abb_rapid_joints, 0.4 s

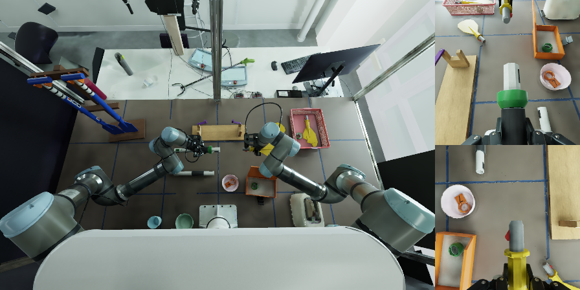R joints 48 -60 117 -111 122 -34, 464 -242 243, 0 4 -100, 100 -4 0, 26. L joints -44 -124 -100 -119 -133 16, 468 83 230, -2 -51 -86, -100 4 0, 37. Camera 152 -4 1276, 32 0 -95, -2 -100 -1
T_ROB_R: MoveAbsJ [47.6,-60.2,116.8,-110.7,121.9,-34.2], vmax, fine, tool0;
T_ROB_R: g_MoveTo 26.4;
T_ROB_L: MoveAbsJ [-44.4,-123.7,-99.6,-118.7,-132.6,15.6], vmax, fine, tool0;
T_ROB_L: g_MoveTo 36.8;

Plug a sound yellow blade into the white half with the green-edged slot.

T_ROB_R: MoveAbsJ [42.0,-44.5,108.4,-117.8,118.1,-30.9], vmax, fine, tool0;
T_ROB_R: g_MoveTo 0.0;
T_ROB_L: g_MoveTo 0.1;
